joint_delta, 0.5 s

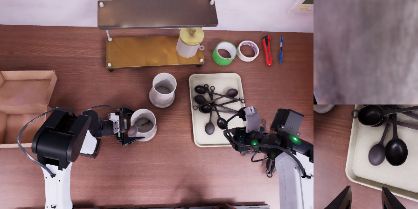R joints -26 80 54 -53 -29 -29, 274 -285 133, 35 38 -85, 18 -92 -33, 33. L joints -13 138 38 89 73 10, 314 17 51, 9 -100 -4, -100 -9 0, 84. Camera 150 2 864, 29 -5 -96, -1 -100 5

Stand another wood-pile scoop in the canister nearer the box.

R420598613444589645499 L500500500500500500486
